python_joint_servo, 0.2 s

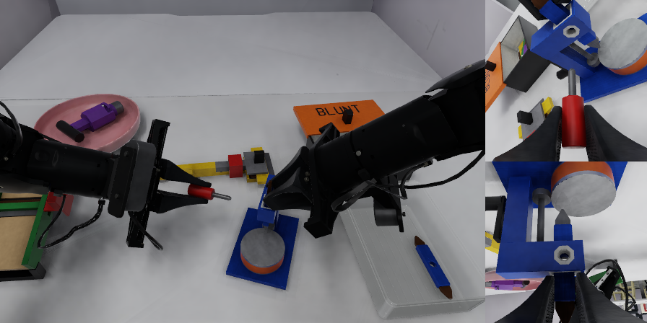R joints 21 94 -41 76 34 64, 274 -74 119, 21 68 -70, -95 30 1, 16. L joints -14 117 -47 77 -55 26, 310 29 89, 17 -88 -45, -67 23 -70, 15. Camera -2 -16 427, 74 -4 -67, -5 -100 0
right.servo_j([0.373, 1.640, -0.707, 1.325, 0.601, 1.119])
right.gripper.move(0.016)
left.servo_j([-0.249, 2.049, -0.814, 1.336, -0.952, 0.448])
left.gripper.move(0.015)

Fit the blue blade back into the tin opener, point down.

right.gripper.move(0.000)
left.servo_j([-0.296, 2.035, -0.794, 1.279, -0.923, 0.459])
left.gripper.move(0.000)
